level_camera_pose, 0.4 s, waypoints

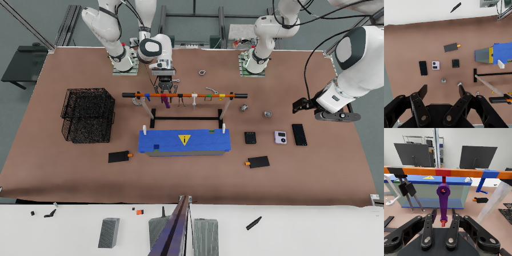R -147 823 436, 3 48 -88, -100 -1 -4, 46. L 493 621 277, 4 100 3, -99 4 10, 87. Camera 1050, 0 95 31, 100 0 0
R463706359503548412400499496046 L623655319504600503401504510087

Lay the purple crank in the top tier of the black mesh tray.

R464706359503548412400499496006
